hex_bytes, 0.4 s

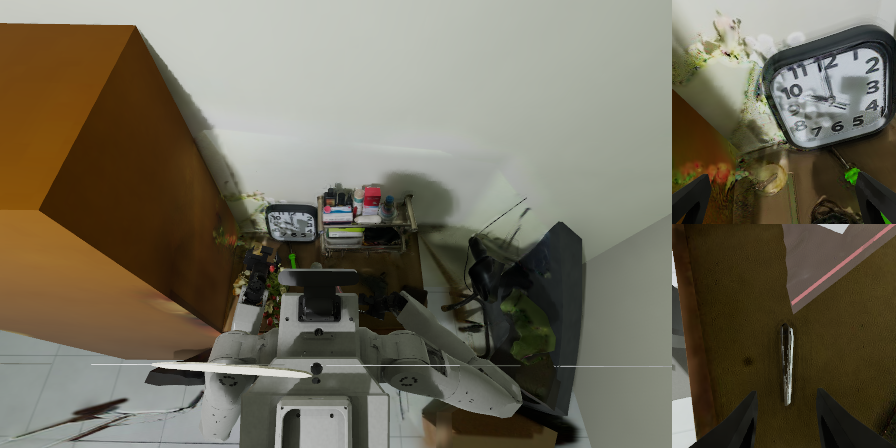R 156 1437 381, -51 86 10, 20 1 98, 36. L -267 1199 547, 1 39 92, 94 32 -14, 89. Camera 1520, 1 87 49, 100 -1 0

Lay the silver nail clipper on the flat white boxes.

81D80FA437FF7FE7F89BC800800800800800800020
